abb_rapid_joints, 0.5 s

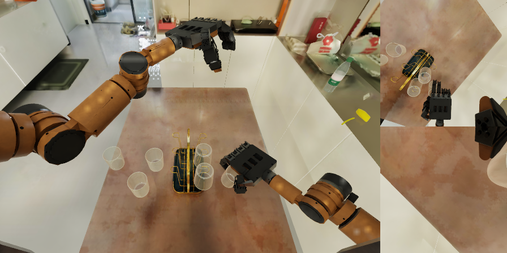R joints 94 -80 -102 -89 7 9 -1, 461 -204 66, -10 -1 -99, -99 3 10, 45, tips -85 -62 157, -120 -140 142, -83 -145 144, -38 -90 42, -19 -109 36. L joints -143 -100 -89 53 -67 -13 -125, 711 -106 471, -12 -44 -89, 98 -18 -4, 106, tips -95 61 159, -144 173 148, -120 195 145, -37 90 42, -19 109 34. Torso joints 625. Base. Head 0 49. Camera 99 3 799, 67 -2 -74, -1 -100 2
T_ROB_R: MoveAbsJ [93.6,-79.8,-102.1,-89.2,6.5,9.5,-1.2], vmax, fine, tool0;
T_ROB_R: g_MoveTo 44.7;
T_ROB_R: Set_thumb [-85.0,-62.1,157.3];
T_ROB_R: Set_index [-119.7,-140.0,141.5];
T_ROB_R: Set_middle [-83.3,-145.1,143.9];
T_ROB_R: Set_ring [-37.5,-90.5,42.0];
T_ROB_R: Set_little [-18.7,-109.1,35.6];
T_ROB_L: MoveAbsJ [-142.6,-100.1,-88.6,52.5,-67.2,-13.3,-125.3], vmax, fine, tool0;
T_ROB_L: g_MoveTo 105.9;
T_ROB_L: Set_thumb [-94.8,60.8,159.1];
T_ROB_L: Set_index [-144.2,172.9,147.6];
T_ROB_L: Set_middle [-120.4,194.8,145.4];
T_ROB_L: Set_ring [-37.0,90.5,42.3];
T_ROB_L: Set_little [-18.6,109.1,34.3];
Set_torso [624.9];
Set_base [0.0,0.0,0.0];
Set_head [0.0,48.6];

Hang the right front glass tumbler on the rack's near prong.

T_ROB_R: MoveAbsJ [93.3,-79.1,-101.1,-95.1,8.3,15.0,-2.3], vmax, fine, tool0;
T_ROB_R: g_MoveTo 39.2;
T_ROB_R: Set_thumb [-85.3,-62.3,157.2];
T_ROB_R: Set_index [-119.7,-140.1,141.7];
T_ROB_R: Set_middle [-83.4,-145.3,144.1];
T_ROB_R: Set_ring [-37.6,-90.6,41.9];
T_ROB_R: Set_little [-18.8,-109.2,35.6];
T_ROB_L: g_MoveTo 105.1;
T_ROB_L: Set_thumb [-94.9,60.8,159.1];
T_ROB_L: Set_index [-144.3,173.0,147.6];
T_ROB_L: Set_middle [-120.7,195.1,145.3];
T_ROB_L: Set_ring [-36.9,90.6,42.8];
T_ROB_L: Set_little [-18.4,109.1,35.0];
Set_head [0.0,48.5];
